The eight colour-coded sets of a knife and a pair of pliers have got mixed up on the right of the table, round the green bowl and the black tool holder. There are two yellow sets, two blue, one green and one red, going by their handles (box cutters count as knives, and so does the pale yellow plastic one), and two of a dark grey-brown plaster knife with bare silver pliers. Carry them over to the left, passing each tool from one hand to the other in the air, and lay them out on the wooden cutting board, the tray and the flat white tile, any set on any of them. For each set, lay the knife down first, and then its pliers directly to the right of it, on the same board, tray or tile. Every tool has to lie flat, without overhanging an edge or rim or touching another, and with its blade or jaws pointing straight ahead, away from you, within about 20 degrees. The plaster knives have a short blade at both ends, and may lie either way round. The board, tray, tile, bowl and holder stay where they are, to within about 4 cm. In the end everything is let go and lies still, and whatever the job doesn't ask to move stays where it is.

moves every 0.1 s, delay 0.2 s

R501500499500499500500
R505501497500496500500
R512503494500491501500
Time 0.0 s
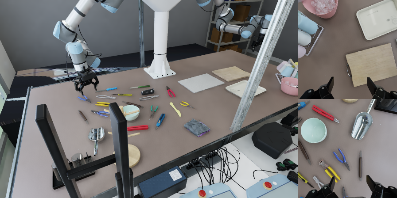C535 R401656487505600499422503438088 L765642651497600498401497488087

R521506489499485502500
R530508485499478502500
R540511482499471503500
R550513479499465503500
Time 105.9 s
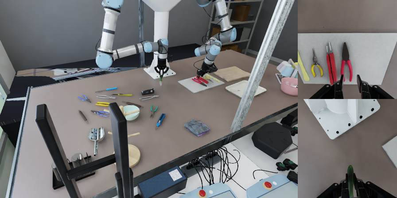C535 R530678595501600500600499493017 L619683602484594531411500455039

R537482509499456500490
R536481508499457500490
R535481508500459501490
R533481508500461501490
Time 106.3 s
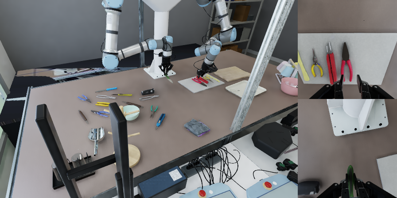C535 R539674598501600500595499530017 L619683602484594531411500455039

R531481508500463501490
R529481508500465501490
R526482507500468500490
R524483507500471500490
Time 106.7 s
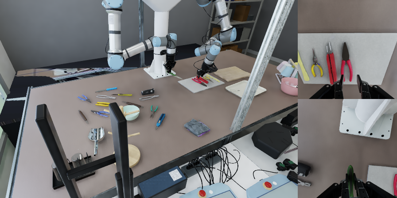C535 R547669599501600500580499560017 L619683602484594531411500455039

R521485506500474500490
R518487505500477500490
R515489504499481501490
R512492503499485501490
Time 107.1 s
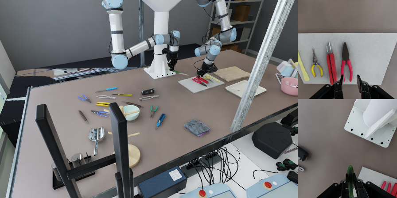C535 R553665601501600500563499578017 L619683602484594531411500455039

R508494502499489501490
R505497501500493500490
R503498501500496500490
hold
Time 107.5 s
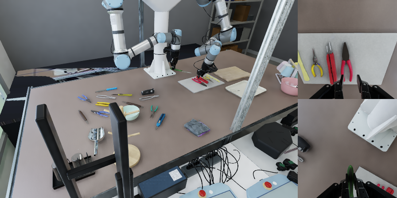C535 R556663602500600500551500586017 L619683602484594531411500455039

hold
hold
hold
hold
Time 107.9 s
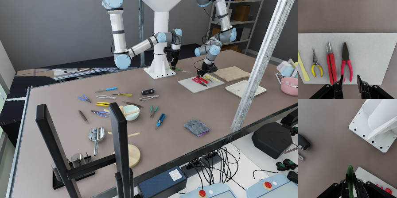C535 R557662602500600500549500587017 L619683602484594531411500455039

L496496498499498500500
L485484492499495499500
L470466484499489499500
L452444475498483499500
L437424469498477499500
L427406468498472500500
L441423475499477500500
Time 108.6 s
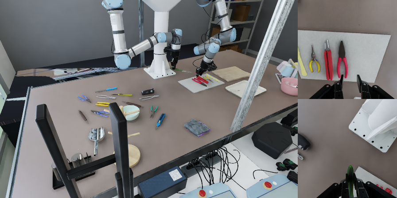C535 R557662602500600500549500587017 L613677599483594529414501448039

L438415478499476500500
L438410482500475501500
L436404485500473501500
L438404489501473502500
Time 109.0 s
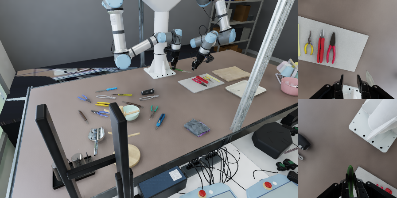C535 R557662602500600500549500587017 L598657593478595524427500431039

L447414493501476502500
L460432497501481502500
L473454499501488501500
L484472500500493501500
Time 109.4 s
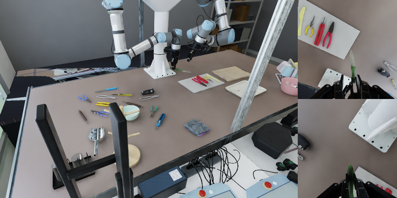C535 R557662602500600500549500587017 L584636590473594519444500417039

L491485500500497500500
L495492500
L497495500
L498497500
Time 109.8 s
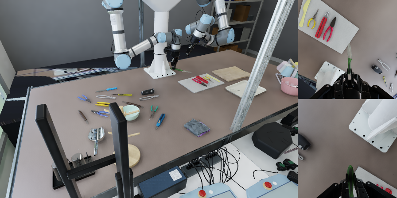C535 R557662602500600500549500587017 L579627590471594517450500413039

L498497500
L499498500
hold
hold
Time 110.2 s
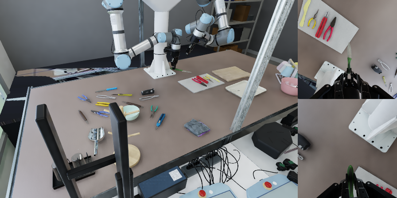C535 R557662602500600500549500587017 L578627590471594517451501413039

hold
R506479496
R513458492
R520437489
R524423487
R526416485
R527413485
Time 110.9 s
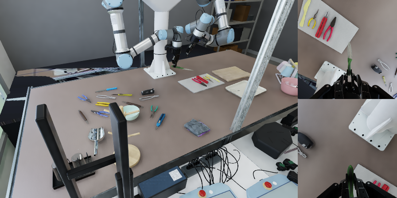C535 R559654600500600500549500587017 L578627590471594517451500413039

R521433488
R517445491
R513456493
R510467495
